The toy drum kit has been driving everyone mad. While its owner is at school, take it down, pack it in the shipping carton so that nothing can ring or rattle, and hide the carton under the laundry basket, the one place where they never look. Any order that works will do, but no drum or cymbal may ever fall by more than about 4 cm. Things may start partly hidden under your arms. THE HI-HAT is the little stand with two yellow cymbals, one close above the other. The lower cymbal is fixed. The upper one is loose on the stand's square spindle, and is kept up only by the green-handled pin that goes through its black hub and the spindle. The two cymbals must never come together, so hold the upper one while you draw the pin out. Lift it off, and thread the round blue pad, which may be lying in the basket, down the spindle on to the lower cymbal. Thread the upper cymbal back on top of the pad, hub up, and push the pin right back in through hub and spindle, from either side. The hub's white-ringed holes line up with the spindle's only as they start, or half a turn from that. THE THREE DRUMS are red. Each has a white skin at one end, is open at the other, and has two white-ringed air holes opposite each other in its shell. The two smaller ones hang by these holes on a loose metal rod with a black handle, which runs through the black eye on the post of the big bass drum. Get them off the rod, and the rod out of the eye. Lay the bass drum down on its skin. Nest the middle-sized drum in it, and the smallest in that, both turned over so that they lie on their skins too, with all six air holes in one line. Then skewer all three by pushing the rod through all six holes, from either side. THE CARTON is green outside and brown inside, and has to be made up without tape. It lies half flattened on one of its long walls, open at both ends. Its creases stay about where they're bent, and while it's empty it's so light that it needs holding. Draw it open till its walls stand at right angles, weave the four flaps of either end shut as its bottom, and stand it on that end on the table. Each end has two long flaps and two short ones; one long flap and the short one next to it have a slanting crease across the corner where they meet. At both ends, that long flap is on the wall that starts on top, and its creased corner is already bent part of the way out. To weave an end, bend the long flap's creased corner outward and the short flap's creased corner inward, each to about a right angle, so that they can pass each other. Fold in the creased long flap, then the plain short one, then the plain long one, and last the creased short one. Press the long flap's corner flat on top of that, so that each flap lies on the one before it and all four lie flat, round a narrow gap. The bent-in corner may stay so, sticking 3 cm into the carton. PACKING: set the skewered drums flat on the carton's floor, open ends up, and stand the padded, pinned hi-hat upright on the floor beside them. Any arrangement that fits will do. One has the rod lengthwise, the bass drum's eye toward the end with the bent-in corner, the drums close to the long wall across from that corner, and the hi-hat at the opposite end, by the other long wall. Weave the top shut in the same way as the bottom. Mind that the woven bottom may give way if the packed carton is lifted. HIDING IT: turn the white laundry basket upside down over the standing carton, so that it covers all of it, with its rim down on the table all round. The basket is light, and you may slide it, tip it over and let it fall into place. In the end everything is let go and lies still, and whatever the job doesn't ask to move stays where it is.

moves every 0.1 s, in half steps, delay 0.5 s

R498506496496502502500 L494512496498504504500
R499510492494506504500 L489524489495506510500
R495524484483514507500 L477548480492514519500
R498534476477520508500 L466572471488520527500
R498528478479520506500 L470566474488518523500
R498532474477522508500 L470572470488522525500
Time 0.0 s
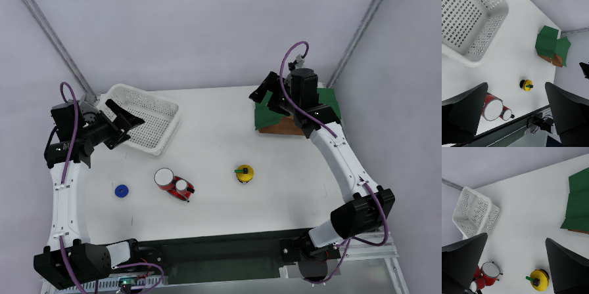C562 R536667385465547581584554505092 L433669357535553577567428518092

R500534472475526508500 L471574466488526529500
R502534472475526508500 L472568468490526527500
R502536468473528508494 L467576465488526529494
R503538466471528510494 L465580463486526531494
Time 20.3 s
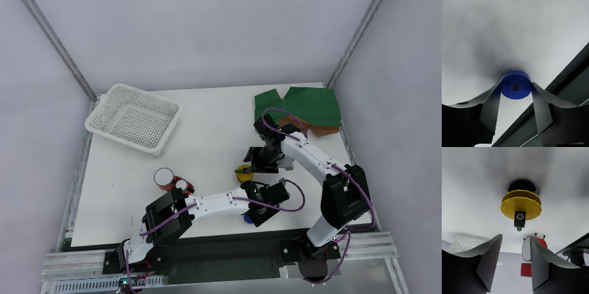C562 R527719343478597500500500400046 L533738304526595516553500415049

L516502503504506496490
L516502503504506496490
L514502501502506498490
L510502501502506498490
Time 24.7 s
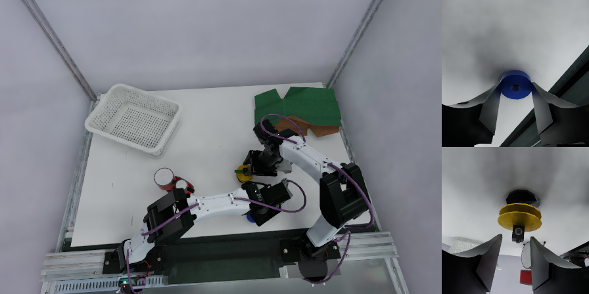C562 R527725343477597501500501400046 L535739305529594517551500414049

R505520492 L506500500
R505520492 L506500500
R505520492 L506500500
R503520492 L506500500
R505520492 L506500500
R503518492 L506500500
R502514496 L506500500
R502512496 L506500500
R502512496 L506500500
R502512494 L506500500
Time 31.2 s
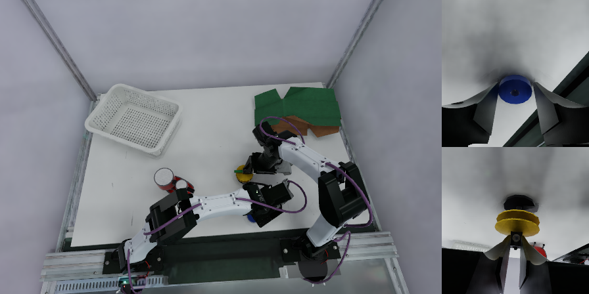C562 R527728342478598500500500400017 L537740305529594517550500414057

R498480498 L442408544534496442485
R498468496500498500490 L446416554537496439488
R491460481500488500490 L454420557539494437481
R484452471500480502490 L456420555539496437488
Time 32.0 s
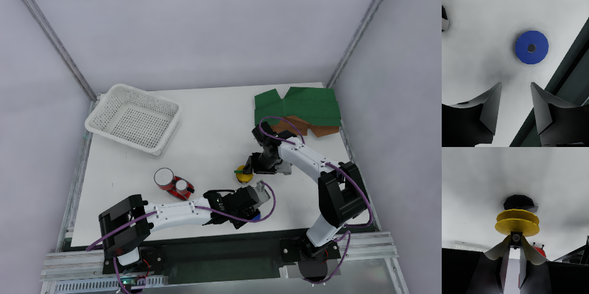C562 R527727342480598499500499400017 L519732304549583527549499413047

R468468449503458512490 L492432529525502460500
R473474456501464512490 L498442522518502469500
R477478460501468512490 L503452516514502477500
R475478460501470512490 L499460512511502483500
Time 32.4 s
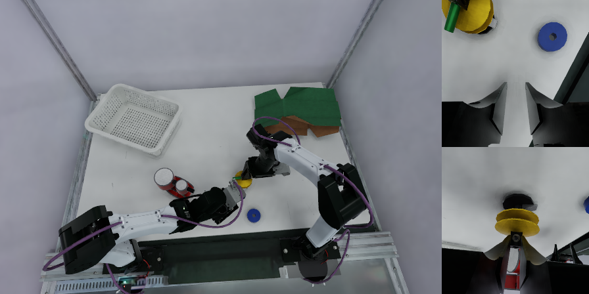C562 R524726334483598494515497401017 L508728309566564539551500414032

R477486462499472512490 L495466510509500487500
R482490469499478512490 L495468510507500488500
R488494477499484512490 L495470510507498488500
R489498483497490512490 L493474510505498490500
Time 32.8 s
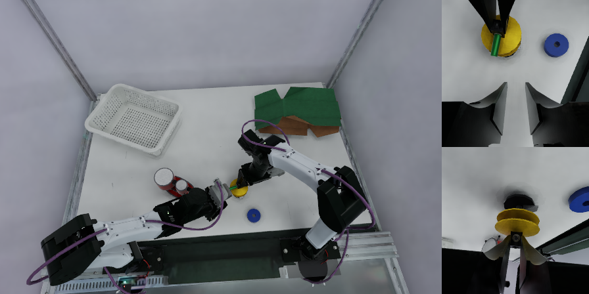C562 R520725327485598492535498407017 L505723312575549544551500414031

R489500489499494512490 L493476508505498492500
R486500495499496512490 L493474508505498492500
R486500497499496512490 L493474508505498492500
R486502497499496512490 L493474510505498492500
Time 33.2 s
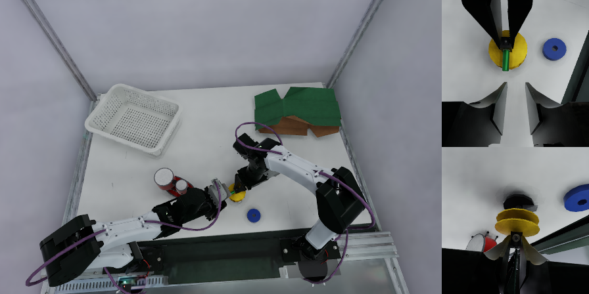C562 R518725323486598490546498411017 L505722312577546544550500413031

R486500495499496512490 L493476510505498492500
R488500495499498512490 L493476508505498492500
R488498495499498510490 L493476508505498492500
R490498497499498510490 L493476508505498492500
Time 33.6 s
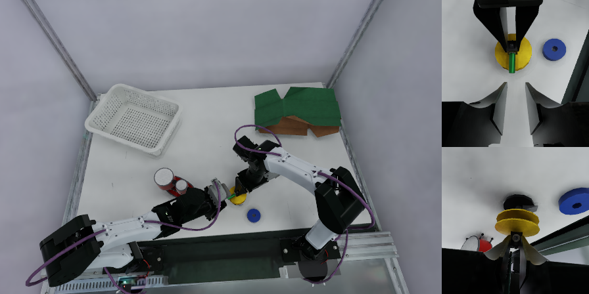C562 R519727321486598489548497412017 L505722312577546544550500413031

R490498497499498508490 L493476510505498492500
R492498497499498508490 L493476510505498492500
R492498497499498508490 L495478508505498492500
R492498497499498508490 L496486506502498494500
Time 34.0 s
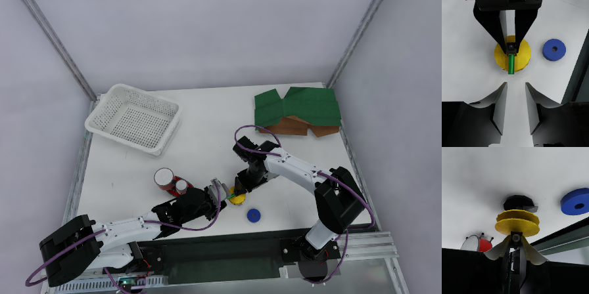C562 R518727321485598489549498413017 L505722312577546544550500413031

R492498497499498508490 L496488504
R492498497499498508490 L496488504
R492498497499498508490 L496488504
R494496498 L496488504
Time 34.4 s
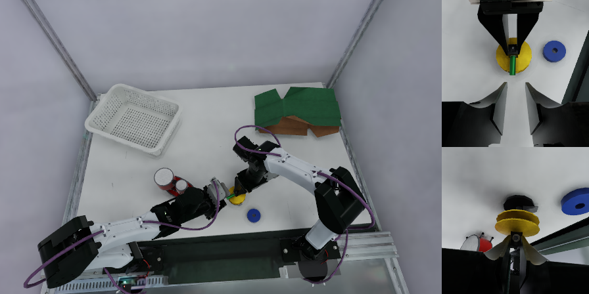C562 R518728321485598489549498413017 L505721313578544545550500413031

R498496498 L496486504
R500496498 L498488504
R500496498 L498490504
R500496498 L500494504
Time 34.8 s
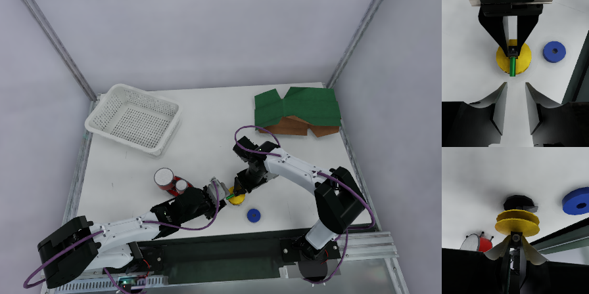C562 R517728321483598489549499413017 L505720313578544545550500413031

R500496498 L498496502
R500496498 L498496502
R500496498 L500496502
R500496498 L500496502
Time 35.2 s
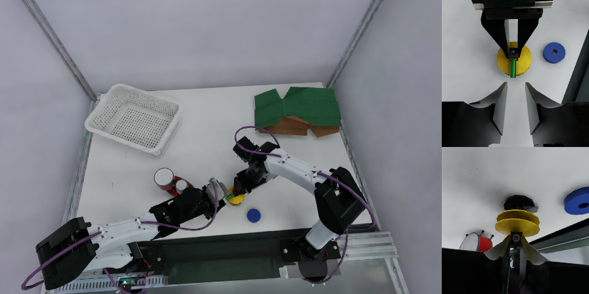C562 R517728321482598489549499413017 L505719313578543545550500414031

L498496502
L498496502
L500496502
L500496502
L498496502
L498496502
L504498506
L509500511500502500500
L517504517
L523508520500504500500
L526504522
L530492522504506494500
L532482523507504492500
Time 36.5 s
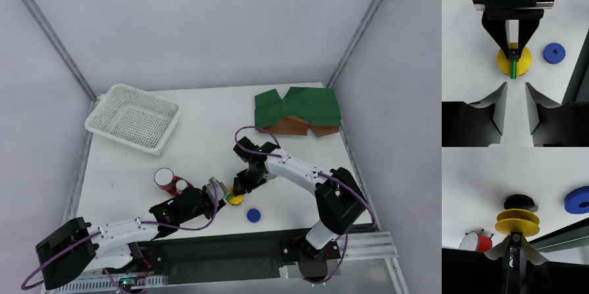C562 R517727321481598489550500413017 L505719313578542546550500414031

L532482523507504492500
L531482520505502492500
L527484518504502494500
L523486518504502494500
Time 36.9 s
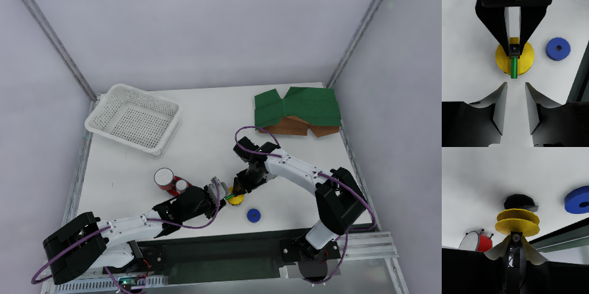C562 R517727321481598489550500413017 L505724314577546544549500413031

L521482518504500494500
L519482515504500494500
L517480515504500494500
L517480515504500494500
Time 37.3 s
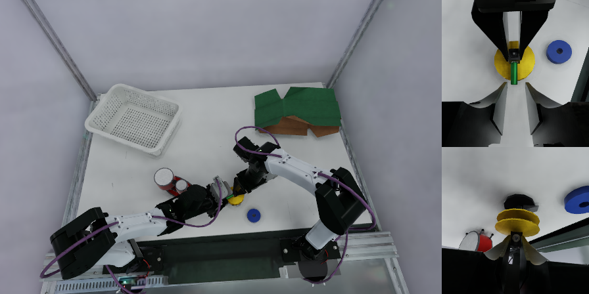C562 R517727321481598489550500413017 L507725315578545543548500412031

L517482513
L515484513
L515484513
L515484513
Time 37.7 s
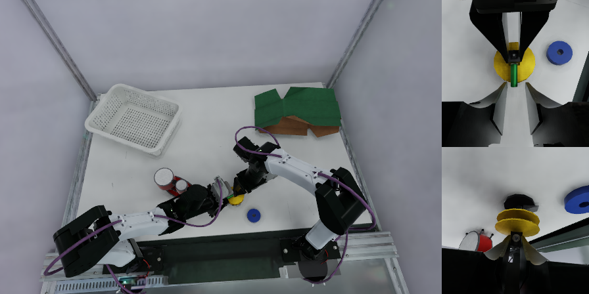C562 R517727321481598489550500413017 L508726316579545543548500412031

L513484513
L513484513
L513484513
L513484513
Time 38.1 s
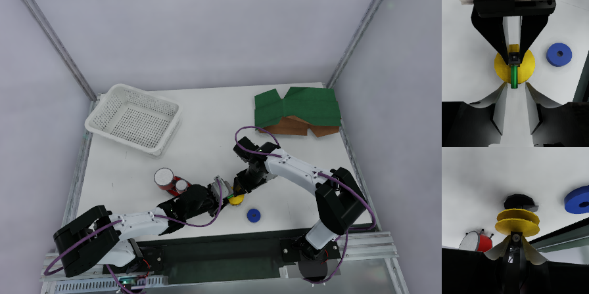C562 R517727321481598489550500413017 L508725316579544543548500412031

L513484513
L513486511
L510492507
L504498502
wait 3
L502500500500500500469
L502500500500500500469
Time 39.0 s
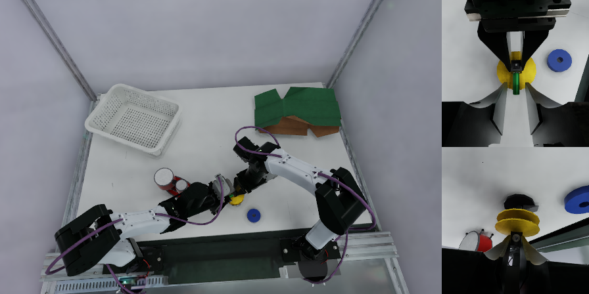C562 R517727321481598489550500413017 L510723317580542543548500412031

L502500500500500500481
L500500500500500500492
L500498500500500500492
L500498500500500500492
hold
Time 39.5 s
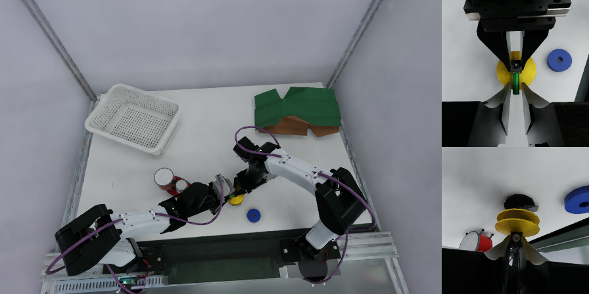C562 R517727321481598489550500413017 L510723317580542543548500412015

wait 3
L496500498
L494500498
L488500493
L483500491
L479500488
L479500488
L475502486
R504504500 L473506484
R506504500 L471506482
R506504500 L473506482
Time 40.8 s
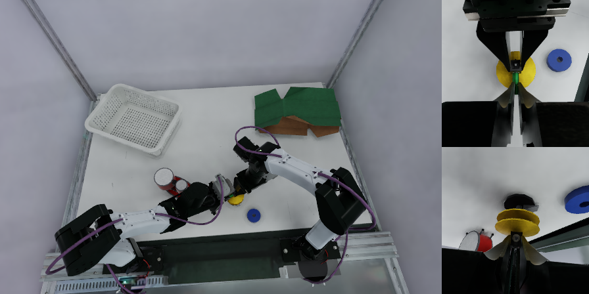C562 R516727321481597489550500413017 L510723317580542543548500412009

R506504500 L473506484
R504504500 L471506484
R504504500 L471506482
R504504500 L469506482
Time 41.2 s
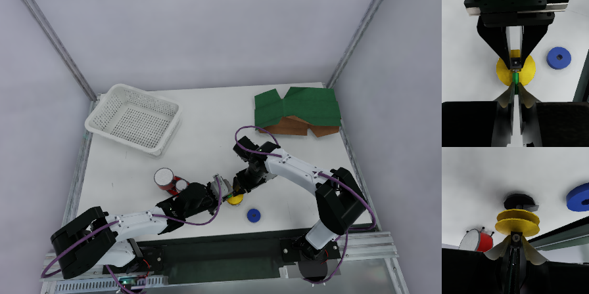C562 R516727321479597489550500413017 L508723317580542543548500412009

R504504500 L471506482
R504506500 L473508484
R504506498 L473512482
R504506498 L469520480
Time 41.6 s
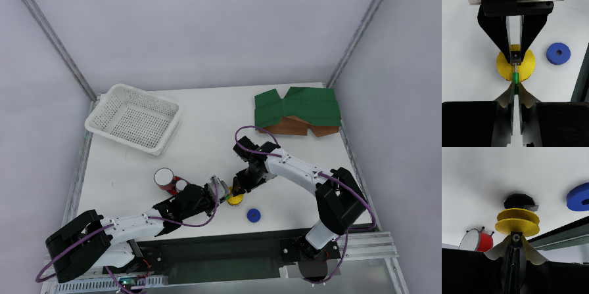C562 R516727321479597489550500413017 L506723315580542543548500412009

R504506498 L466526477495500508492
R504506498 L464528477495500508492
R504506498 L464528475495500508492
R504506498 L462532475495500508492
